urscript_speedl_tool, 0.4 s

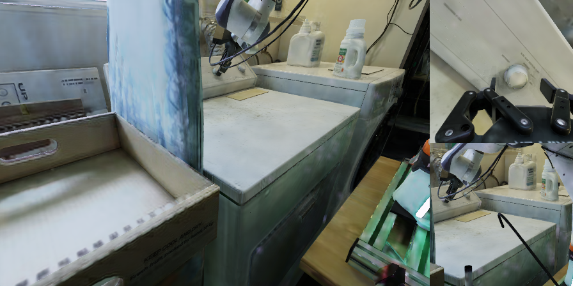R 20 138 1009, -46 75 48, 15 -47 87, 74. Camera 258, 0 46 89, 100 0 0

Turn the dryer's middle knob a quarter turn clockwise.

speedl(in_tool([0.002, 0.000, -0.001, 0.00, 0.00, 0.00]), a=5)
rq_move(39)
